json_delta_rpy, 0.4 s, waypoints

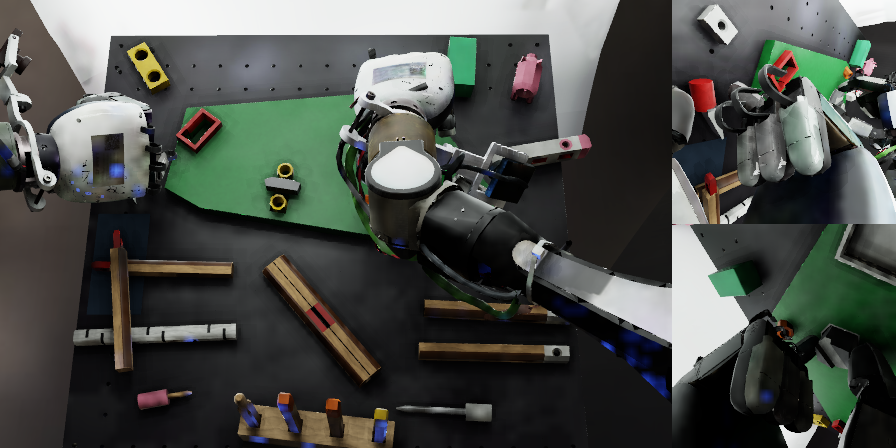R 564 -68 28, 11 50 -86, -98 22 0, 29, tips 41 97 66, 43 43 72, 23 74 2, 36 73 -13, 47 71 -29. L 576 215 30, 17 3 -98, 18 -98 1, 30, tips 35 -99 76, 32 -41 79, 25 -73 17, 41 -70 5, 56 -67 -8. Camera 153 -24 854, 38 1 -93, -4 -100 -3

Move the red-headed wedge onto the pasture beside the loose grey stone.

{"right": {"position": {"x": -1.6, "y": -0.8, "z": -3.7}, "rotation": {"roll": -0.2, "pitch": 0.5, "yaw": 0.4}, "grip": 0.20, "thumb": {"thumb_x": 0.0, "thumb_y": -0.1, "thumb_z": -0.1}, "index": {"index_x": 0.0, "index_y": -0.4, "index_z": 0.1}}, "left": {"position": {"x": 0.5, "y": 0.6, "z": -8.0}, "rotation": {"roll": -0.1, "pitch": 0.0, "yaw": -0.1}, "grip": 0.28, "thumb": {"thumb_x": 0.0, "thumb_y": -0.2, "thumb_z": 0.0}, "index": {"index_x": -0.1, "index_y": 1.1, "index_z": 0.3}}}
